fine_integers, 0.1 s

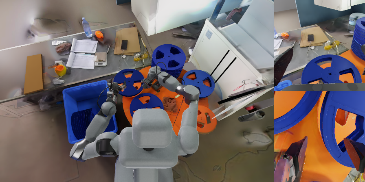R 621 -6 108, 16 24 -96, 53 80 29, 60. L 539 210 370, 95 -15 -26, -15 -99 0, 100. Camera -136 49 1463, 46 1 -89, 1 -100 -1
62107,-550,10833,8738,28961,4261,6029,53873,21005,36988,24194,-1832,18473,10040

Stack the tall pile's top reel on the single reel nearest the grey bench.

59952,-3257,12966,8603,29008,4345,6162,53873,21005,36988,24194,-1832,18473,10040
